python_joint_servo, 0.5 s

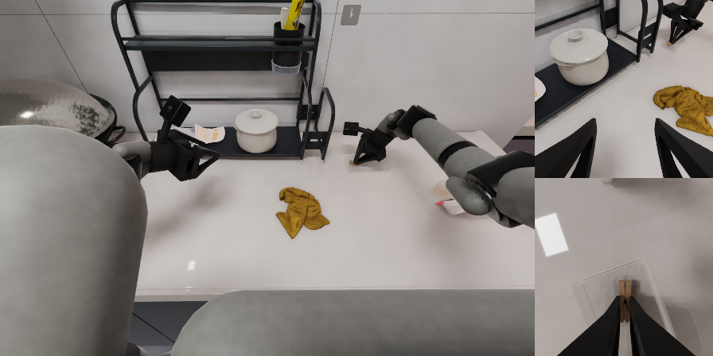R joints -40 19 -17 -51 -29 11 -75, 644 -235 24, 11 35 -93, 96 -28 0, 8. L joints -33 97 -52 -132 63 -6 -13, 472 190 210, 65 -63 -43, -70 -72 0, 50. Torso joints 636. Base. Camera 62 58 550, 69 0 -72, 0 -100 0
right.servo_j([-0.700, 0.331, -0.289, -0.891, -0.515, 0.197, -1.314])
right.gripper.move(0.008)
left.servo_j([-0.584, 1.695, -0.910, -2.310, 1.106, -0.109, -0.227])
left.gripper.move(0.050)
torso.move(0.636)
base.move(0.000, 0.000, 0.000)

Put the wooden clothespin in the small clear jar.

right.servo_j([-0.699, 0.328, -0.285, -0.884, -0.523, 0.188, -1.314])
right.gripper.move(0.021)
